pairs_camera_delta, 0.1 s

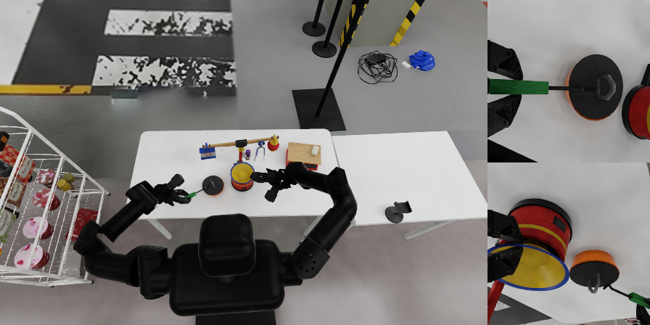R 51 85 1428, -67 5 74, -59 -64 -49, 3. L -308 189 1403, 43 16 89, 55 74 -40, 18. Camera 1395, 1 -49 -87

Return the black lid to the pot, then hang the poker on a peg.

R: position x=+0 y=+3 z=+6 rotation rx=-0.1 ry=-0.1 rz=+0.1 grip=-3 | L: position x=+0 y=+0 z=+0 rotation rx=+0.0 ry=+0.0 rz=-0.1 grip=-18
